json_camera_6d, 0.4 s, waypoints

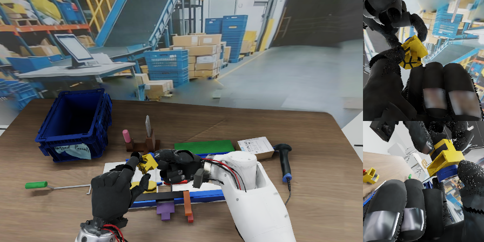R -78 103 533, -78 -39 -49, 62 -36 -70, 31, tips -16 -120 191, -13 -168 192, -19 -128 102, 4 -122 105, 16 -120 95. L -99 118 499, 72 -35 60, -41 -91 -4, 28, tips -19 113 194, -20 158 197, -21 118 118, -1 113 120, 10 115 110. Camera 684, -1 -70 -71
{"right": {"position": [-0.078, 0.103, 0.533], "rotation": [-0.098, 0.848, -0.521, 0.616, -0.360, -0.701], "gripper": 0.031, "thumb": [-0.016, -0.120, 0.191], "index": [-0.013, -0.168, 0.192], "middle": [-0.019, -0.128, 0.102], "ring": [0.004, -0.122, 0.105], "little": [0.016, -0.120, 0.095]}, "left": {"position": [-0.099, 0.118, 0.499], "rotation": [-0.559, 0.217, 0.801, -0.411, -0.911, -0.041], "gripper": 0.028, "thumb": [-0.019, 0.113, 0.194], "index": [-0.020, 0.158, 0.197], "middle": [-0.021, 0.118, 0.118], "ring": [-0.001, 0.113, 0.120], "little": [0.010, 0.115, 0.110]}}

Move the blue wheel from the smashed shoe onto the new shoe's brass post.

{"right": {"position": [-0.078, 0.103, 0.532], "rotation": [-0.098, 0.849, -0.519, 0.616, -0.358, -0.702], "gripper": 0.019, "thumb": [-0.017, -0.120, 0.191], "index": [-0.013, -0.169, 0.192], "middle": [-0.019, -0.128, 0.102], "ring": [0.004, -0.122, 0.105], "little": [0.016, -0.120, 0.095]}, "left": {"position": [-0.099, 0.118, 0.499], "rotation": [-0.559, 0.217, 0.800, -0.411, -0.911, -0.041], "gripper": 0.015, "thumb": [-0.019, 0.113, 0.194], "index": [-0.020, 0.158, 0.197], "middle": [-0.021, 0.118, 0.118], "ring": [-0.001, 0.113, 0.120], "little": [0.010, 0.115, 0.110]}}
